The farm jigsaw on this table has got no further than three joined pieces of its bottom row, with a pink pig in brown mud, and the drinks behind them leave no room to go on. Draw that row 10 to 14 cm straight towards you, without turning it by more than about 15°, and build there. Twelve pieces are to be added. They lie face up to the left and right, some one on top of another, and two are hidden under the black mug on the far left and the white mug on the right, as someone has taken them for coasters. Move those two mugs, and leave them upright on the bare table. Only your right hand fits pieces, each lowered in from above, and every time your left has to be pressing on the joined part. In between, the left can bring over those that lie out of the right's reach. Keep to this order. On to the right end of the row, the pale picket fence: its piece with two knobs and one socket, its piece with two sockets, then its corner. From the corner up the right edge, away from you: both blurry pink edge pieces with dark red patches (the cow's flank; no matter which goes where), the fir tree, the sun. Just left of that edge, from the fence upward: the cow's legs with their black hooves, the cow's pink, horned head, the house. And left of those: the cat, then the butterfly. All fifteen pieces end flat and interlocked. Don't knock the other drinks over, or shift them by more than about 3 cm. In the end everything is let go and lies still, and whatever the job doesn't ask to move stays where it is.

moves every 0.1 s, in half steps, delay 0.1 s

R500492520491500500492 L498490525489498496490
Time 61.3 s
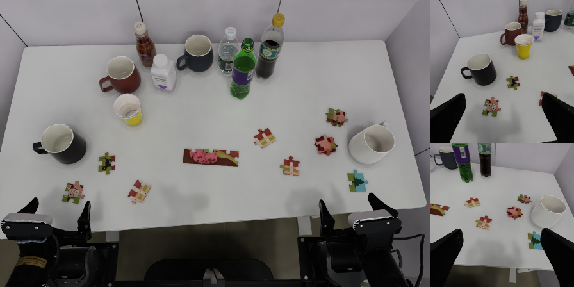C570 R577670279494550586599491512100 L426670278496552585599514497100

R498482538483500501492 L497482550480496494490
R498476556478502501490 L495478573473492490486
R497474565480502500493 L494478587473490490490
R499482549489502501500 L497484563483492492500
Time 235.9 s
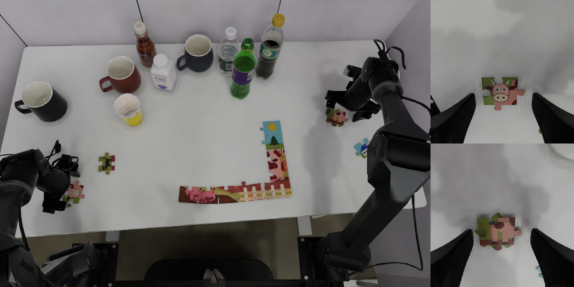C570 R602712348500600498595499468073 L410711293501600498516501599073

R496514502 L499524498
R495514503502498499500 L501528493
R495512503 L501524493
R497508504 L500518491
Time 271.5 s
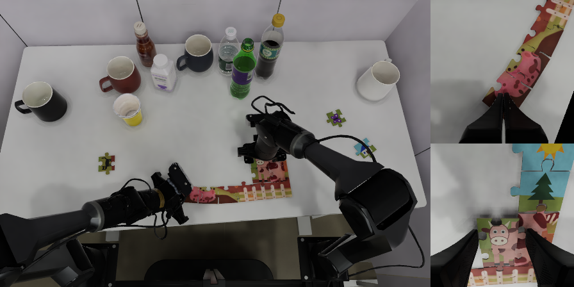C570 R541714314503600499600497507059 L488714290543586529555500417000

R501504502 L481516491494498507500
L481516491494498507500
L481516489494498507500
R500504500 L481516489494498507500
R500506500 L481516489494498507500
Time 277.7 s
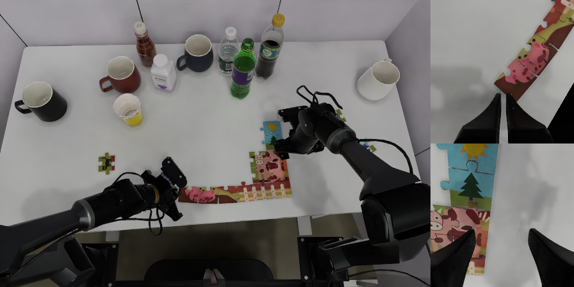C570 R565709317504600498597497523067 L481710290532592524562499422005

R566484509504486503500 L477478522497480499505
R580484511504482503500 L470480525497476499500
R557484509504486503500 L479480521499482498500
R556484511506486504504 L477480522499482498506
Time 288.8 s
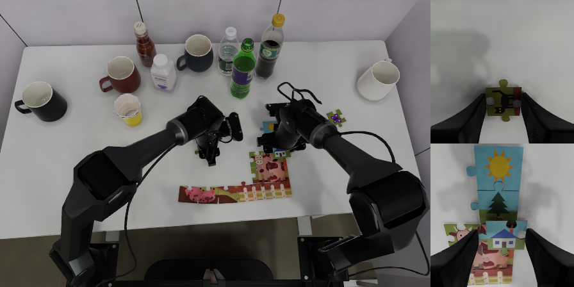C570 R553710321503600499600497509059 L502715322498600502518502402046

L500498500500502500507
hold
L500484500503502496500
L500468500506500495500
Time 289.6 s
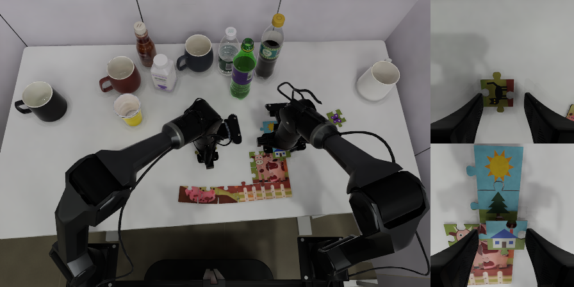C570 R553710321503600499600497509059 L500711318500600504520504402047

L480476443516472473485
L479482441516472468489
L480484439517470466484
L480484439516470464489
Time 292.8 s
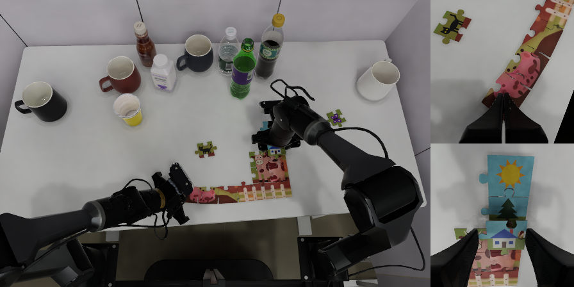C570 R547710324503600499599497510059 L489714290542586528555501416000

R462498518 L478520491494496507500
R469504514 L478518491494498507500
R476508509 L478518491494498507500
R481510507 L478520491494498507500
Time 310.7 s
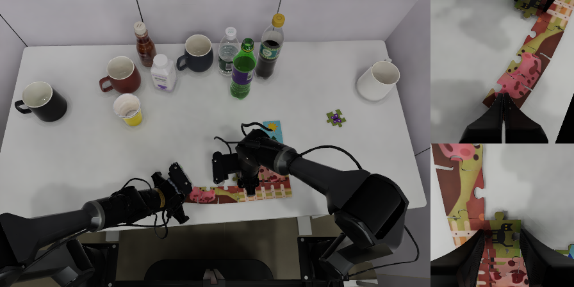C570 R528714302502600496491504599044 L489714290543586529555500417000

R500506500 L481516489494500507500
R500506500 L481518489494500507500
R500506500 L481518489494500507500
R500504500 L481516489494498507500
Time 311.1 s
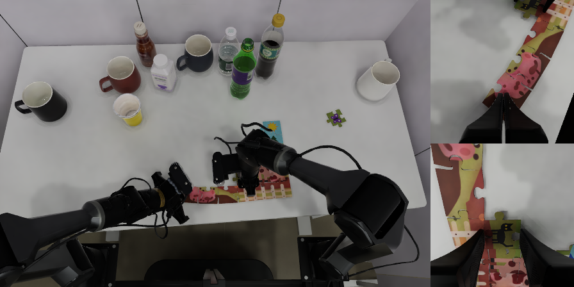C570 R528715302502600496491504599044 L489714290543586529555500416000

R500504500 L481516489494498507500
R500504500 L480518490494498507500
R500504500 L481518491494498507500
L480518490494498507500
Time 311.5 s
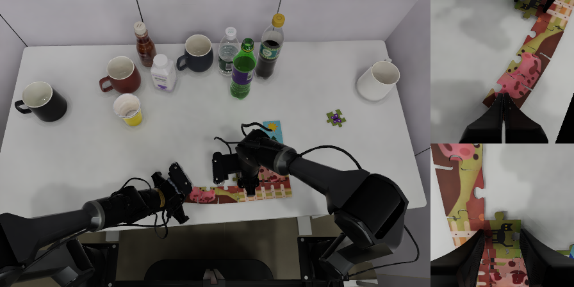C570 R528715302502600496491504599044 L489714290543586529555500417000

L481516489494498507500
R500490500 L481518489494498507500
R500474500 L480518490494498507500
R496476500 L481516491494498507500
R491480500 L480516490494498507500
R491482500 L481518489495500509500
R496486500 L481518489494498507500
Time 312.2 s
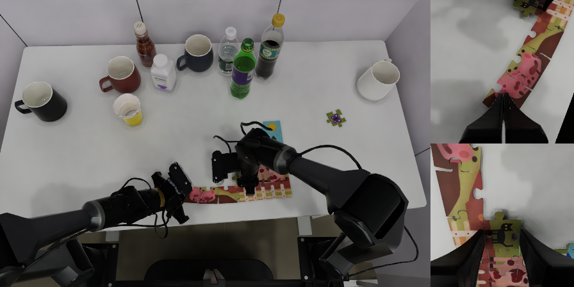C570 R527714302501600496491504600044 L489714290543586529555500417000

R499490503 L480516490494498507500
R504494505 L480518490494498507500
R504494503 L481518491494498507500
R501494502 L480516490494498507500
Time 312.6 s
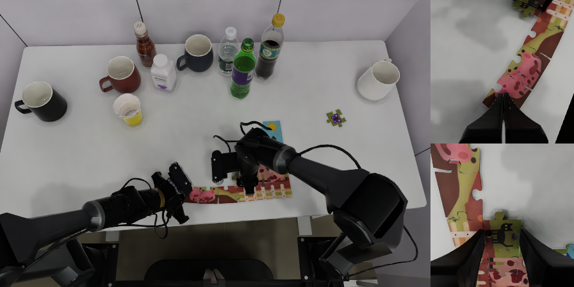C570 R527714302502600496492504600044 L489714290543586529555500417000

R501498502 L481516489494498507500
R501500502 L481518489494500507500
R501500502 L481518489494500507500
R501500502 L480516490494498507500
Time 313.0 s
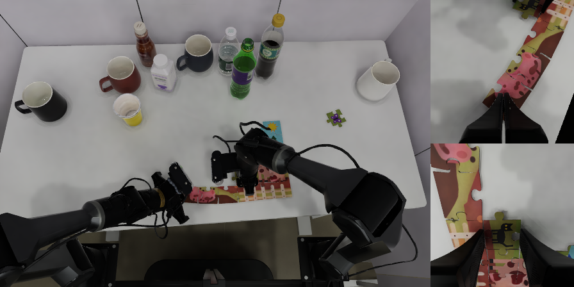C570 R527715302502600496492505600044 L489714290543586529555500417000

R501502502 L481518489494498507500
R501504502 L481518489494498507500
L480516490494498507500
L481516491494498507500
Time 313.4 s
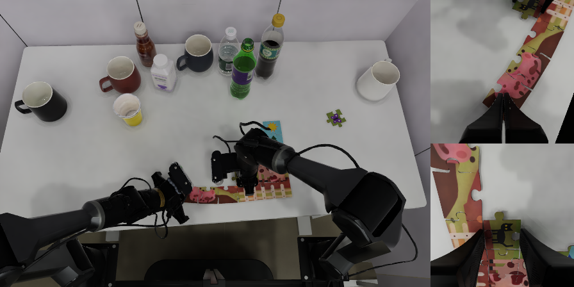C570 R527715302502600496492505600044 L489714290543586529555500417000

L480518490494498507500
L481518489495498509500
L481518489494498507500
L481516491494498507500
L481516491494500507500
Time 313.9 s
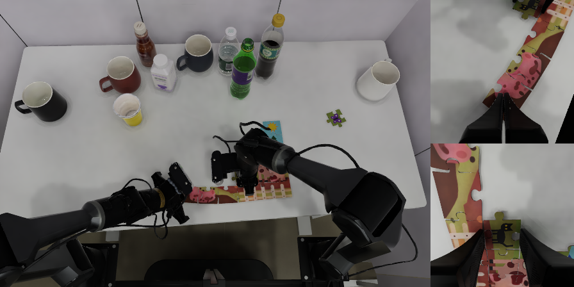C570 R527715302502600496492505600044 L489714290543586529555500417000

L481518489494498507500
L481518489494498507500
L481516489494498507500
L480518490494498507500
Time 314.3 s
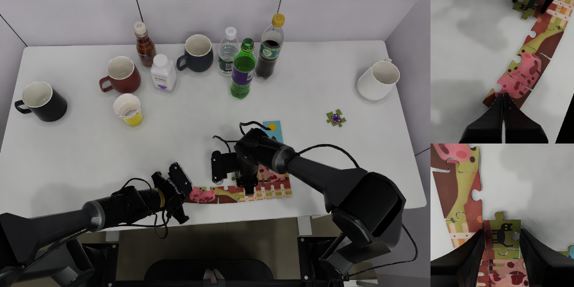C570 R527715302502600496492505600044 L489714290543586529555500417000

L480518490494498507500
R501488502 L480518490494498507500
R501474502 L480516490494500507500
R499476498 L480516490494500507500
R496478497 L481518489494500507500
R496480497 L481518489494498507500
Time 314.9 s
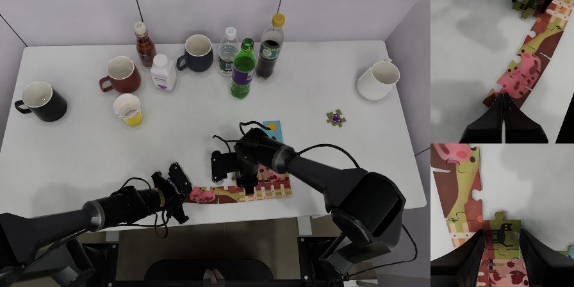C570 R527715302502600495492505600044 L489714290543586528555500416000

R497482499 L481516489494498507500
R502484504 L481516489494498507500
R505486506 L480518490494498507500
R503488505 L480518490494498507500
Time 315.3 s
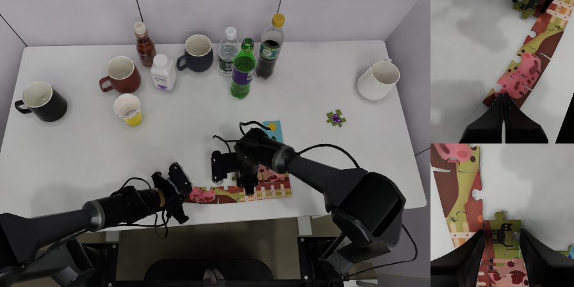C570 R527715302502600495492505600044 L489714290543586529555500417000

R502490504 L480516490494498507500
R501494502 L480516490494498507500
R501496502 L480518490495498509500
R501498502 L481518489495498509500
R501500502 L480516490494498507500
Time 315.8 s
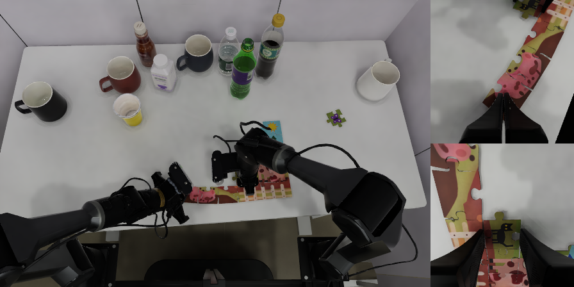C570 R528715302502600495492505600044 L489714290543586529555500417000

R501502502 L480516490494498507500
R501504502 L480518490494500507500
L481518489494498507500
L481518489494498507500
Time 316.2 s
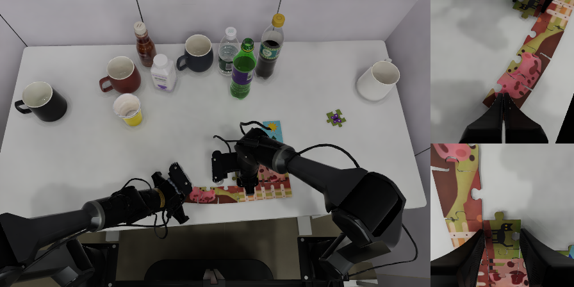C570 R528715302502600495492505600044 L489714290543586529555501416000

L481516489494498507500
L480516490494498507500
L480518490494498507500
L480518490494498507500
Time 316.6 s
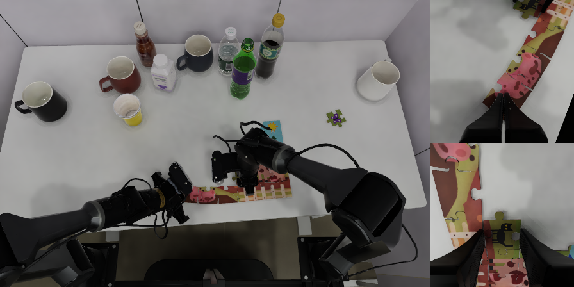C570 R528715302502600495492505600044 L489714290543586529555500417000

L480518490494498507500
L480518490494498507500
R500500500501500502514 L481516489494498507500
R500500500501500502508 L481518489494500507500
L480518490494500507500
R502500495 L480516490494500507500
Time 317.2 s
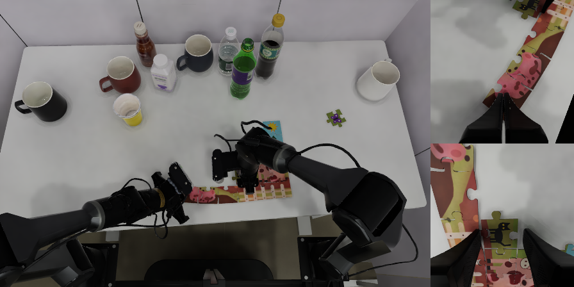C570 R527715303501600496493504600052 L489714290543586529555500417000

R502500495 L481516489494498507500
R502500495 L481518489494498507500
R502500495 L480518490494498507500
R503500496 L480516490494498507500
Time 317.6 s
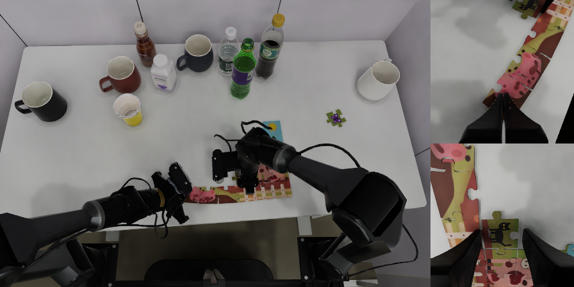C570 R527715303501600496493504600051 L489714290543586529555500417000

R502500495 L480516490494498507500
R502500495 L481518489494498507500
R503484496 L481518489494498507500
R502470495 L480518490494498507500
R518460505499506498500 L480518490494498507500
R529452515500512500500 L480518490494498507500
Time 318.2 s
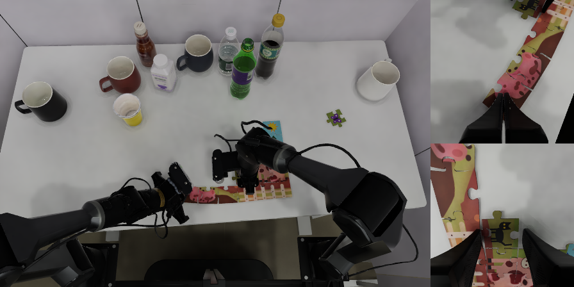C570 R528714303502600496493504600051 L489714290543586529555500417000

R549454530501524502500 L481518489495500509500
R563462541503532501500 L481516489495500509500
R548472531503524501500 L480516490494498507500
R552478531503526501504 L480518490494498507500
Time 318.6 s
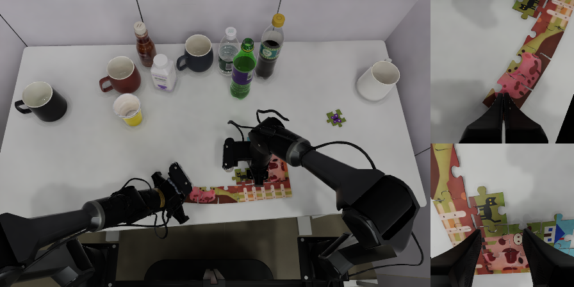C570 R536710309501600496508504600051 L489714290543586529555500417000

R561480536503530501500 L480518490494498507500
R556482531500528500500 L481516489494498507500
R559484532500528500500 L481518489494498507500
R565484536502532499500 L480518490494498507500
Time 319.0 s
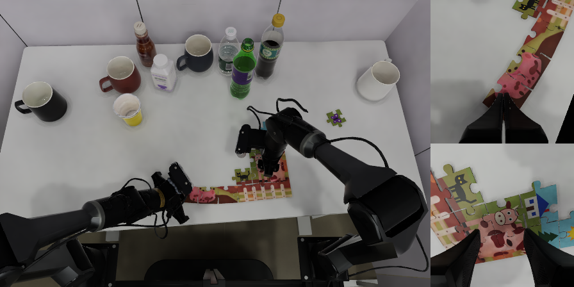C570 R544710314500600496521503598054 L489714290543586529555500417000

R557484533502528499500 L480516490494498507500
R559484536502530499505 L480516490494498507500
R563484541502532499500 L480518490494500507500
R556484535502528499500 L480518490494500507500
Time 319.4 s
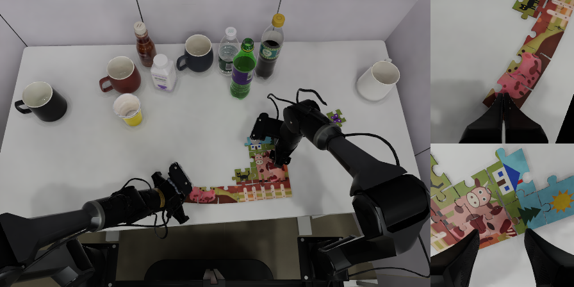C570 R555709320500600497541503591059 L489714290543586529555500417000

R561486536500528500500 L481518489494500507500
R565486540500530500500 L481516489494498507500
R557486533500528500500 L481516489494498507500
R558486535502530499500 L481518489494498507500
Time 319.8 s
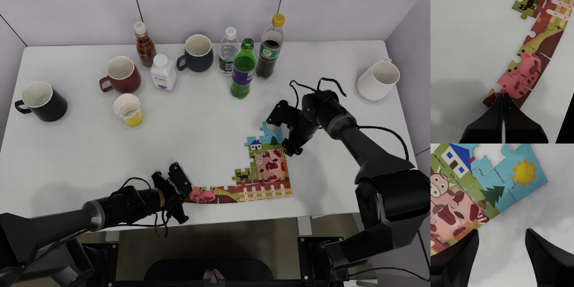C570 R565709327499600498556502583059 L489714290543586529555500417000

R564486538501532497500 L480518490494498507500
R556486534499528498500 L480518490494498507500
R560486534499530498506 L480518490494498507500
R566486537499532498506 L481518489494498507500
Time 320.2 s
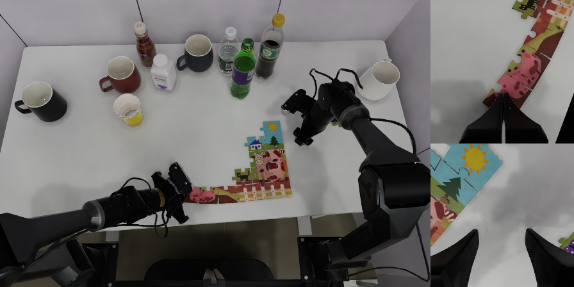C570 R573709332499600498568502573060 L489714290543586529555500417000

R559486532499528498500 L481516489494498507500
R562484533501528497500 L480516490494498507500
R565484536501530497500 L480518490494498507500
R559484532501528497500 L480518490494498507500
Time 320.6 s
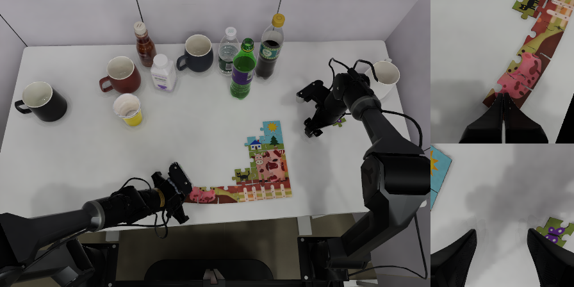C570 R583710339499600499580501561064 L489714290543586529555500417000

R556488529499526498500 L480518490495498509500
R549490524499522498500 L480518490495498509500
R543490522499520498500 L481516491494498507500
R537488518499516498500 L480518490494498507500
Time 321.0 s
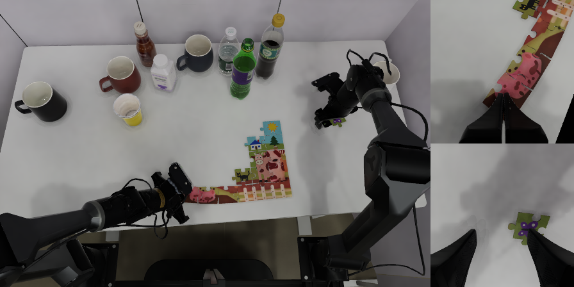C570 R592710344499600499588501548064 L489714290543586529555500417000

R530486512499512498500 L481518489494500507500
R524490509499510498505 L481516489494498507500
R519492507499508498505 L481516489494498507500
R518494505499506498500 L480518490494498507500
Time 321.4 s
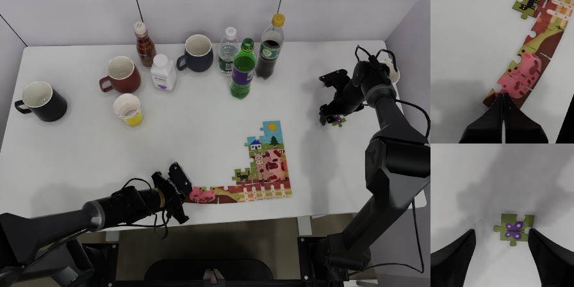C570 R596712347499600499591501541068 L489714290543586529555500417000

R518494505501506497500 L480518490494498507500
R519496507 L480518490494498507500
R517494508502506499500 L481516489494498507500
R512490507 L481516489494498507500
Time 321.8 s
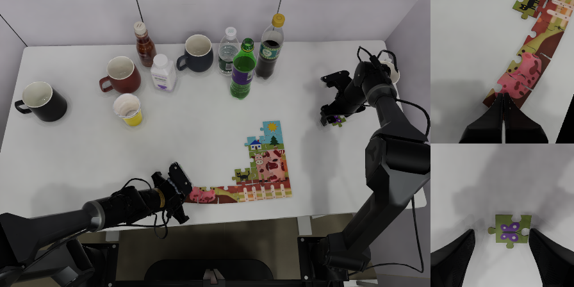C570 R597713346499600497592502538069 L489714290543586529555500417000

R511486508 L480518490494498507500
R505482506 L480518490494498507500
R505482506 L480518490494498507500
R504482505 L480516490494500507500
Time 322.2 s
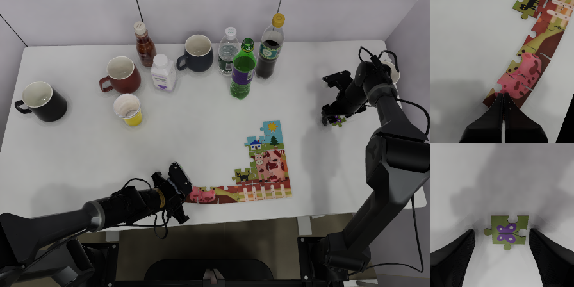C570 R598714347499600497593502537069 L489714290543586529555500417000

R504482505 L480516490494500507500
R504486503 L481518489494500507500
R504488503 L481516489494498507500
R503490501 L481516489494498507500
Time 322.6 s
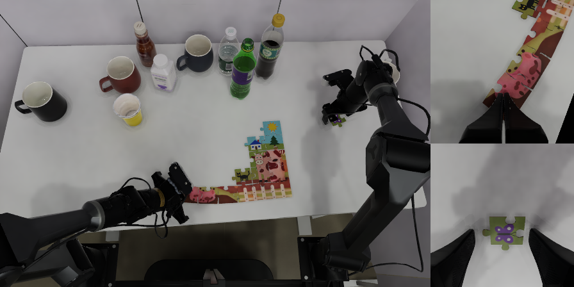C570 R599713348500600498593501537069 L489714290543586529555500416000

R502492499 L481518489494498507500
R499496498 L480518490494498507500
L480516490494498507500
L480518490494498507500
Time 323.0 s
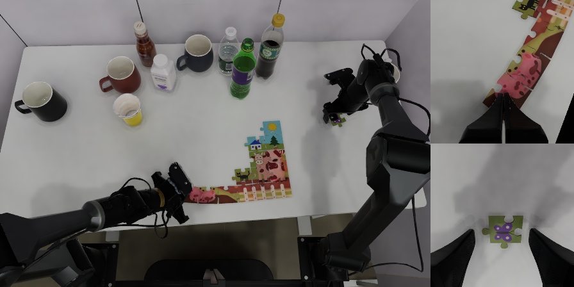C570 R599712348500600499593501537069 L489714290543586529555500417000

L480518490494498507500
R499506498 L481518489495498509500
R499512498 L481516489495498509500
R501518497 L480516490494498507500
R501522497 L480518490494498507500
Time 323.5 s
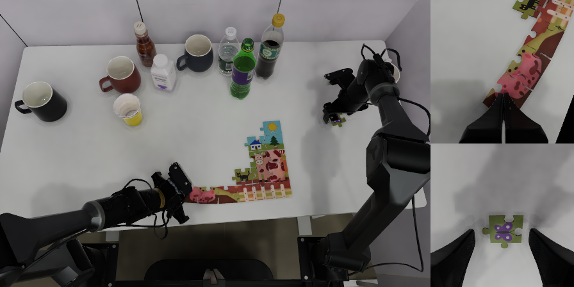C570 R599712348500600498593501537069 L489714290543586529555501417000

R502526499 L480518490494500507500
R502524499 L481516489494498507500
R502522499 L481516489494500507500
R502518499 L480518490494498507500
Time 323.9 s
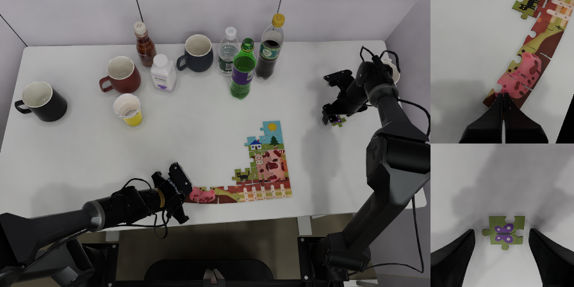C570 R599714347500600499593501537069 L489714290543586529555500417000

R502516499 L480518490494498507500
R502516499 L481516489494498507500
R502516499 L481518489494498507500
R501514497 L480518490494498507500
